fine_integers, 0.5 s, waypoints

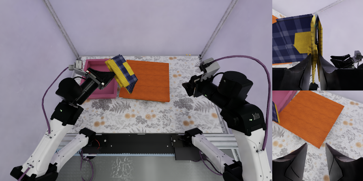R 205 -219 372, 85 39 -35, 42 -91 0, 35. L 240 129 395, 83 -56 5, -29 -34 89, 12. Camera -116 14 846, 51 1 -86, 1 -100 -1
20475,-21949,37190,-23384,-5208,-16297,3532,24000,12934,39487,15774,4166,11329,1150

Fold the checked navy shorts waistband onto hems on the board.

20642,-21823,37230,-23400,-5227,-16259,3580,23568,13908,37510,15035,8301,9645,0
